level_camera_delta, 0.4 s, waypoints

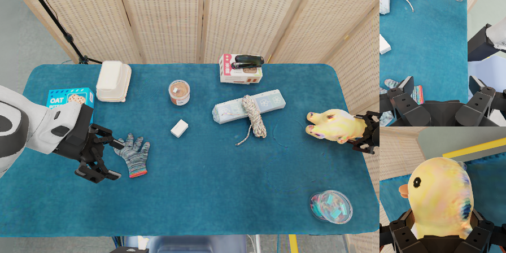R 613 695 262, -7 85 53, -23 50 -83, 80. L -187 531 108, 63 75 -20, 12 -34 -93, 85. Camera 759, 0 93 36, 100 0 0

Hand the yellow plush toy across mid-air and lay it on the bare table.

R495489498499499500460 L500500500
